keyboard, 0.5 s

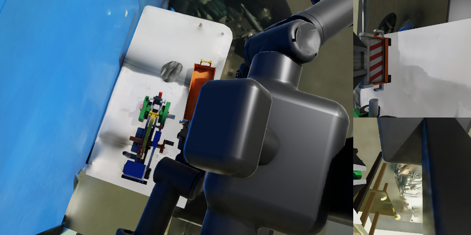R 213 1095 171, -13 72 -69, -14 -70 -70, 13. L 59 1082 180, 13 76 63, -98 0 20, 26. Camera 1150, 0 98 19, 100 0 0

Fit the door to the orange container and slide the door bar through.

R> a8 w1 x13 L> x26
